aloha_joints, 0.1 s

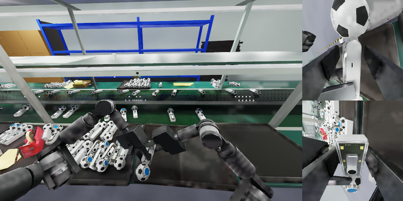R joints 141 -98 47 91 51 -82 -107, 471 3 159, 16 74 -65, -7 -65 -76, 42. L joints -142 -96 140 -81 -72 96 138, 421 37 157, -32 -52 -79, 34 71 -61, 44. Torso joints 502. Base. Camera 138 -2 637, 87 0 -49, -1 -100 -2
[-2.481, -1.671, 2.435, -1.417, -1.264, 1.679, 2.403, 0.52, 2.464, -1.702, 0.827, 1.592, 0.883, -1.434, -1.875, 0.49, 0.502, 0.000, 0.000, 0.000]

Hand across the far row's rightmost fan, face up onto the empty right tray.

[-2.489, -1.671, 2.429, -1.416, -1.270, 1.686, 2.404, 0.51, 2.464, -1.702, 0.827, 1.592, 0.883, -1.434, -1.875, 0.00, 0.502, 0.000, 0.000, 0.000]
